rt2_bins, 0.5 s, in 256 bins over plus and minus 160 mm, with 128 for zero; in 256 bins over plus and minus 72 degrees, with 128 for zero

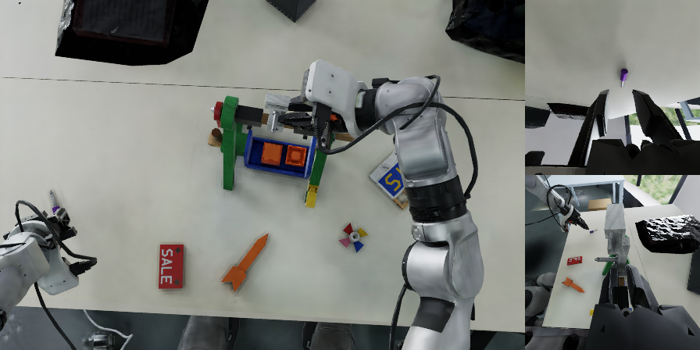R 380 14 220, 7 87 -49, 100 -8 0, 10. L 229 362 54, 45 21 -87, -45 89 -2, 31. Camera 145 19 834, 24 2 -97, 10 -100 0

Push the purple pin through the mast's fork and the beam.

0 128 128 128 128 128 128 255 128 128 127 128 128 128 161
